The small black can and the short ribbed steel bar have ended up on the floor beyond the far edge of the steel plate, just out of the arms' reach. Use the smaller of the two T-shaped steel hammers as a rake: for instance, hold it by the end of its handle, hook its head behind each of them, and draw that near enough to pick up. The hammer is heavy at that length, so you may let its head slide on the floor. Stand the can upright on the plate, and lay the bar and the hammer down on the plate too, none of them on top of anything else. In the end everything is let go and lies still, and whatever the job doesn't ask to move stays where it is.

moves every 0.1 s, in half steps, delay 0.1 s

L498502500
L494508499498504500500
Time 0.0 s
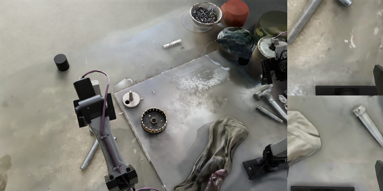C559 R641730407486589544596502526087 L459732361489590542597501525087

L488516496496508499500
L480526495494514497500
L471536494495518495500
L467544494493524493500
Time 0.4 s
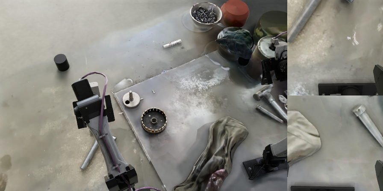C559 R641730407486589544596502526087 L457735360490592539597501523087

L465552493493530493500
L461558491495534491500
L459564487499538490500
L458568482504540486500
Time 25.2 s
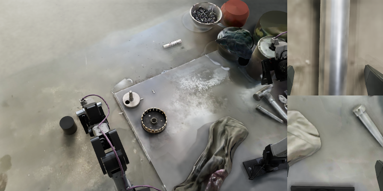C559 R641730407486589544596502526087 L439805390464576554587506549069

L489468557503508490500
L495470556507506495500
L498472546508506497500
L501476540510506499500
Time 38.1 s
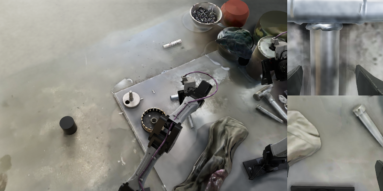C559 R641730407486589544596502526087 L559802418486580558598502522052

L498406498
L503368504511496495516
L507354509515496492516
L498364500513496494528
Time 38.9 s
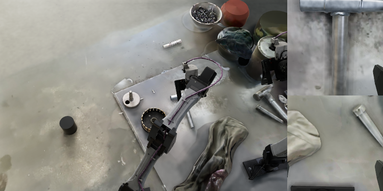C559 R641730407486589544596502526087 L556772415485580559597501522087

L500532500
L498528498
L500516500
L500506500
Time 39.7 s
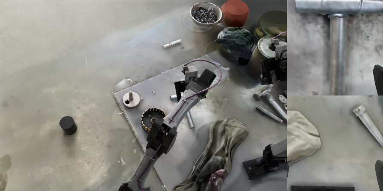C559 R641730407486589544596502526087 L556776415485580559597502522087

hold
hold
hold
hold
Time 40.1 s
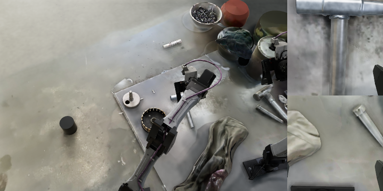C559 R641730407486589544596502526087 L556777415484579559597502524087

hold
hold
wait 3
L473488488502500502500
L448476479506498503500
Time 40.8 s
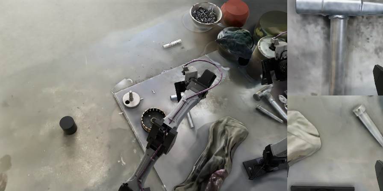C559 R641730407486589544596502526087 L556777415484579559597502524087

L425462472508496503500
L438462484508496503500
L427470489505494505500
L417484487503494508500
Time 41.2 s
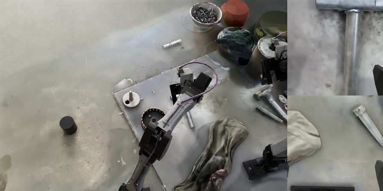C559 R641730407486589544596502526087 L549770410485576564597499525087

L406490480501494510500
L427488489501496508500
L427484489503496506500
L421488486503496506500
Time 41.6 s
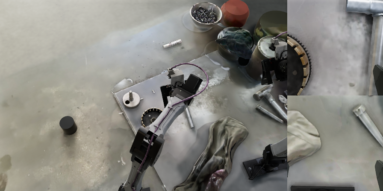C559 R641730407486589544596502526087 L538766406481574565596499528087

L408492480501494508500
L427492489501494508500
L427494489501496506500
L423500486501496506500
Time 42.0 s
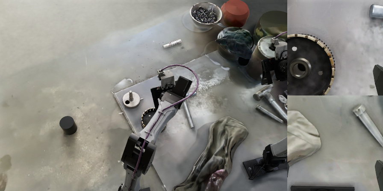C559 R641730407486589544596502526087 L527763403479571567595499531087

L406502480499494508500
L429500487497496506500
L433504487497496506500
L427512487497496506500
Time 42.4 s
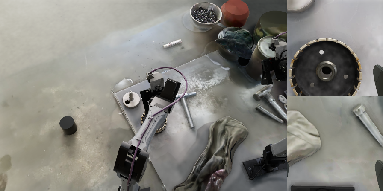C559 R641730407486589544596502526087 L515760400475568568594499535087

L412516481495496505500
L431510485496498503500
R475514491506500501495 L435510486496498503500
R450528481510502501495 L431514485496498503500
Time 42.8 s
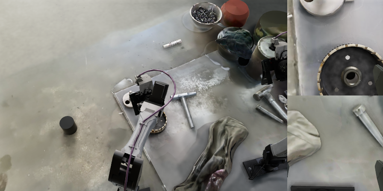C559 R641731408486588545596502526086 L503760396470567569592500540087

R432538467512504504500 L416518479494496503500
R453524470510508503500 L435516486494500503500
R457526472510512503494 L437514486496500501500
R451532475512512502494 L433516485494500501500
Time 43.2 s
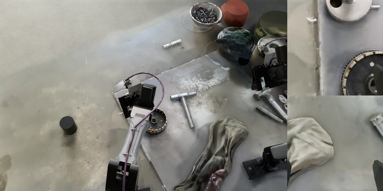C559 R630736404483585550596502530081 L491760393467565568590500544087

R439542470512510502500 L418518479494498501500
R461530477510512501500 L439516486494500501500
R463530477510514501495 L441518486494502501500
R454532478514516502495 L437522486494502501500
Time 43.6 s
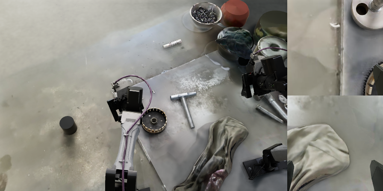C559 R620742400481581555595502530076 L479759390463564567588500548087

R443540472516514502500 L422522482494500501500
R464530481512516502500 L443520487494502501500
R468530484512518502494 L447520489494504501500
R458530484516516502494 L441524488494502499500
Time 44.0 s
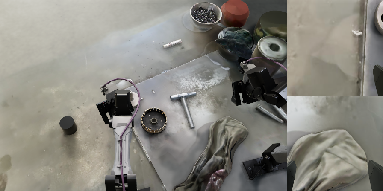C559 R610748396480578560596501530071 L468760387460563567586500551087

R447538477518514502500 L427526485494500499500
R466528485514514500500 L447524489494502499500
R469528488516516502495 L451526492494504499500
R459530491518516502495 L445528491494502499500
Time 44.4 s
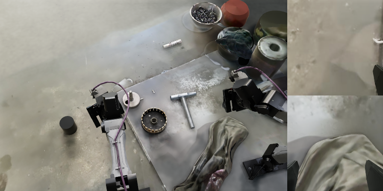C559 R600753392479573565596501529066 L458761385457562565584501555087

R446544481518514500500 L431530487494500499500
R465536489514516498500 L449528489494502499500
R467540492514516500494 L449532491492504497500
R461538493518516502494 L442536493492502497500
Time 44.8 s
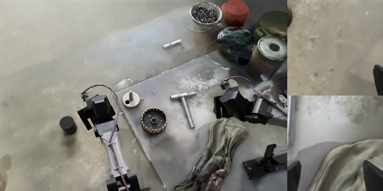C559 R590758388479568570596501528061 L448763382453561564581501558087

R449550485518512500500 L431540491494500497500
R471540492514512498500 L454546494490502497500
R474540495514512500500 L454554494489504494500
R466540496516512502500 L444552495491502495500
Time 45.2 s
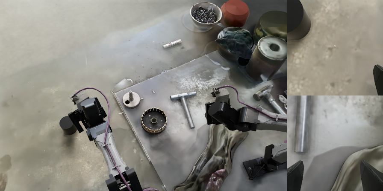C559 R581765385479563575597501526057 L438763380450559563579501561087

R461550489516510500500 L435552492491500495500
R477544493513510496500 L455550492489502493500
R486534496512510498500 L462548497491504493500
R486526500514510502500 L464542499493504495500
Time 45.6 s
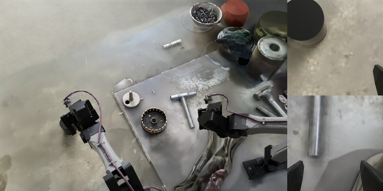C559 R574772383480559578597500525057 L429766378447559561577501564087

R488528498512508500500 L462542497493504495500
R494530499510506497500 L468542498493504493500
R496524499508506497500 L474540499493504493500
R498520500508506497500 L478540501493504493500
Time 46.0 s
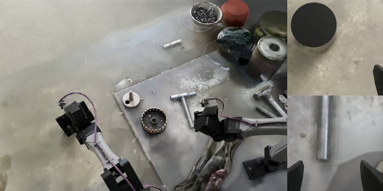C559 R571775382480556580597501523057 L424768377446559561576502565087

R496520499508504497500 L478536501493504493500
R496518499508504499500 L478536501493504493500
R498520500508504497500 L478534501495504495500
R502518500508504497500 L477528503495504495500
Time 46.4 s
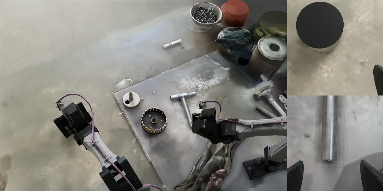C559 R568778382480555581597501523057 L422769376446559560575502566087

R504514501506504497500 L483530504495504495500
R508510501506504497500 L489530505495504493500
R508506501506504497500 L491528505495506493500
R508506501504504497500 L491528505495506493500
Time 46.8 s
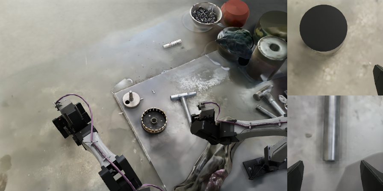C559 R568779382480554582597501523057 L420770376446559560575502566087

R508508501504504497500 L491526505495504493500
R508506501504504497500 L491528505495504495500
R508506501504504497500 L491526505495504495500
R508506503504504497500 L491528505495504493500
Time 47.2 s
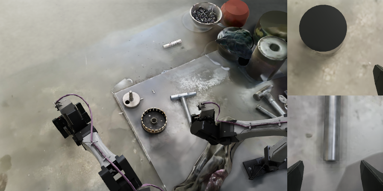C559 R568779382480554582597501523057 L420769376446559560575502566087

R508506503504504497500 L492528503493504493500
R508506501504504497500 L492528503493504493500
R508506501504504497500 L491528505495504493500
R508506503504504497500 L491528505495504493500
R508506503505504495500 L492528503493504493500
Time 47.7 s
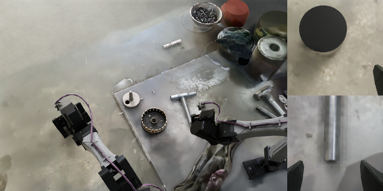C559 R568779382480554582597502523057 L420769377446559560575502566087

R504532517509504495500 L492528503493504493500
R498556530510504497500 L491528505495504493500
R503576539511504493500 L491528505495504493500
R518562531508504485500 L492528503495504493500
R518554529508502485495 L492528503495504493500
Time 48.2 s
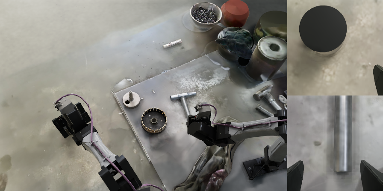C559 R564786385478551583597505522057 L420769377446559560575502566087

R511546528509502491495 L492528503493504493500
R513552526509502489500 L492528503493504493500
R522546519506502485500 L492528503495504495500
R520536515506504487500 L491526505495504495500
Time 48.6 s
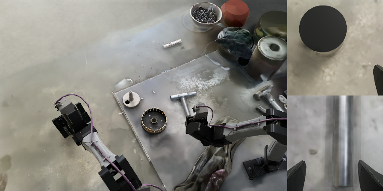C559 R563793388478548585597505523052 L420769377446559560575501566087

R514528516505504491500 L492528503493504493500
R514530514505504493500 L492528503493504493500
R517526512505504491500 L492528503493504493500
R519524510505504491500 L492528503495504493500
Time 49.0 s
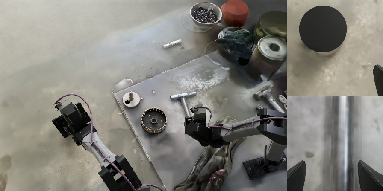C559 R562797389478548585597503523052 L420769377446559560575502566087

R517524512505504493500 L492528503495504493500
R517526512505504493500 L492528503493504493500
R519528512505504491500 L492528503493504493500
R519522509503504490500 L492528503495504495500
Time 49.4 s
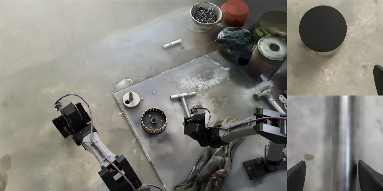C559 R562799390478547585597504524052 L420769377446559560575501566087

R519516509503504490500 L492528503495504495500
R519512507503504492500 L492528503493504493500
R519512507503504492500 L492528503493504493500
R519512507503504492500 L492528503493504493500
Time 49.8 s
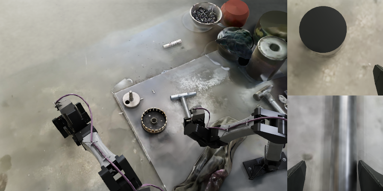C559 R562800391478547585597503524052 L420769377446559560575501566087

R519512507503504492500 L492528503493504493500
R519512507503504492500 L492528503493504493500
R517512506503504492500 L492526503495504495500
R519512507503504492500 L492526503495504495500
R515508506503504494500 L492528503495504493500
R513504506502504496500 L492528503495504493500
R511504506504504497500 L492526503495504493500
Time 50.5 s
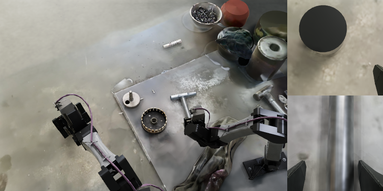C559 R563801391479547585597501523052 L420770377446559560575502566087

R511504506504504497500 L492526503495504495500
R513504506502504496500 L492526503495504495500
R514506504503504494500 L492528503493504493500
R512506504503504494500 L492528503493504493500
R512506504502504496500 L492526503495504495500
R512506504502504496500 L492526503495504495500
R512504504502504496500 L492526503495504493500
R512504504502504496500 L492528503495504493500
R512504504502504496500 L492526503495504495500
R512504504502504496460 L492528503495504493500
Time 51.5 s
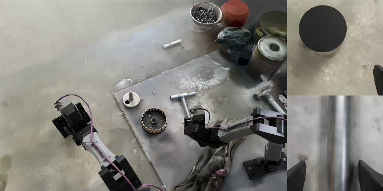C559 R563801391479547586597501523052 L420770377446559560575502566087

R512504504502504496460 L492528503495504493500
R510504503502502496465 L492528503495504493500
R506504501500502498476 L492526503495504495500
R506504501500502498475 L492526503495504495500
